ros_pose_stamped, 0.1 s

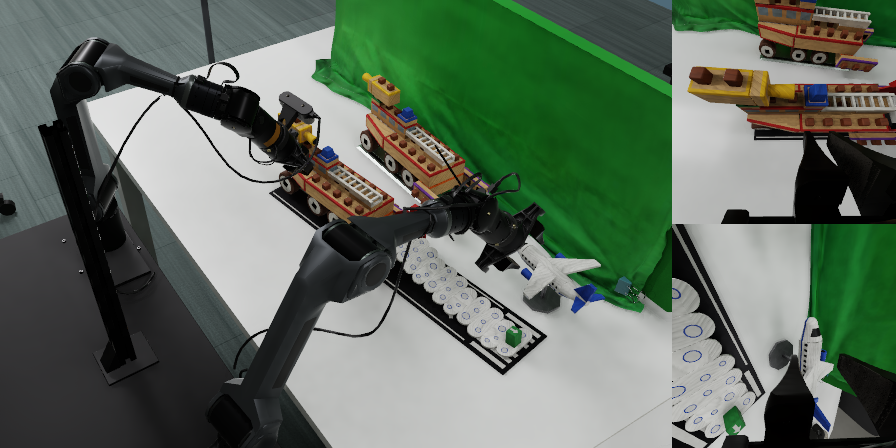R 591 -253 105, 66 -4 -75, 75 -7 66, 54. L 361 130 148, 57 8 -82, 13 -99 0, 24. Camera -192 -832 994, 41 62 -67, 84 -55 0
right_pose: {position: {x: 0.5907, y: -0.2528, z: 0.1046}, orientation: {x: 0.689, y: 0.633, z: 0.244, w: 0.254}}
right_gripper: {position: 0.0537}
left_pose: {position: {x: 0.3613, y: 0.1300, z: 0.1477}, orientation: {x: -0.951, y: -0.065, z: -0.301, w: 0.019}}
left_gripper: {position: 0.0240}

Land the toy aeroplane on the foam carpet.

right_pose: {position: {x: 0.6011, y: -0.2509, z: 0.0939}, orientation: {x: 0.691, y: 0.632, z: 0.243, w: 0.253}}
right_gripper: {position: 0.0542}
left_gripper: {position: 0.0244}
